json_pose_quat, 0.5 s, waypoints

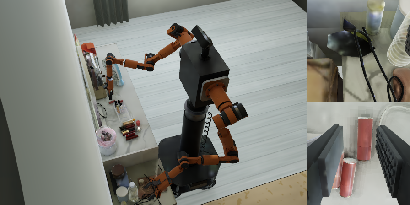R 526 -450 78, 12 12 -99, 14 -98 -11, 28. L 463 401 63, 73 3 -68, 1 -100 -3, 72. Base. Camera 648 1170 1839, -19 -63 -76, -96 29 0
{"right": {"position": [0.526, -0.450, 0.078], "rotation": [0.057, -0.994, -0.066, -0.063], "gripper": 0.028}, "left": {"position": [0.463, 0.401, 0.063], "rotation": [0.017, -0.917, 0.001, -0.398], "gripper": 0.072}, "base": [0.000, 0.000, 0.000]}

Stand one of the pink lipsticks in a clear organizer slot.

{"right": {"position": [0.532, -0.455, 0.049], "rotation": [0.059, -0.994, -0.068, -0.056], "gripper": 0.031}, "left": {"position": [0.464, 0.401, 0.064]}}
